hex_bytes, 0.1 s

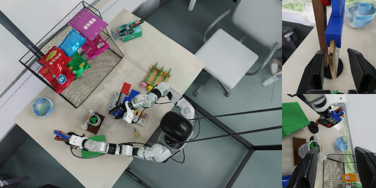R -148 1044 190, -86 34 -38, -48 -79 38, 48. L -409 1163 75, -89 38 26, 28 0 96, 30. Camera 1331, 0 96 28, 100 0 0

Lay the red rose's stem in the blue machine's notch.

8008008008008008006A180F8097DC7F88077F6A31
